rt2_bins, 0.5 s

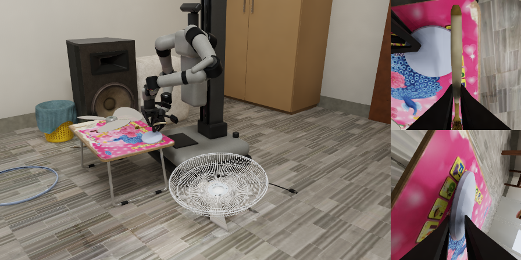R 315 83 325, 54 58 -61, 41 45 79, 19. L 367 157 396, -2 0 -100, 5 100 -1, 9. Base. Camera 990 1697 968, -47 -81 -34, -87 50 0

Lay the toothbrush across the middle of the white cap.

0 121 116 124 111 142 125 197 128 128 128 129 128 128 255 128 128 128
